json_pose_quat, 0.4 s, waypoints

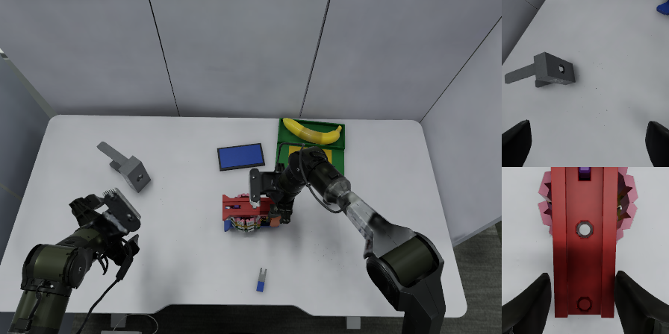R 349 -32 114, -4 25 -97, 100 8 -2, 46. L 243 284 263, 58 -2 -82, -64 -64 -43, 87. Camera 17 27 952, 46 0 -89, 3 -100 2
{"right": {"position": [0.349, -0.032, 0.114], "rotation": [0.099, -0.674, -0.727, -0.080], "gripper": 0.046}, "left": {"position": [0.243, 0.284, 0.263], "rotation": [0.119, -0.861, 0.408, -0.279], "gripper": 0.087}}

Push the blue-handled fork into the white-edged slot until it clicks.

{"right": {"position": [0.343, -0.037, 0.099], "rotation": [0.101, -0.674, -0.730, -0.050], "gripper": 0.000}, "left": {"position": [0.258, 0.234, 0.208], "rotation": [0.160, -0.761, 0.605, -0.173], "gripper": 0.076}}
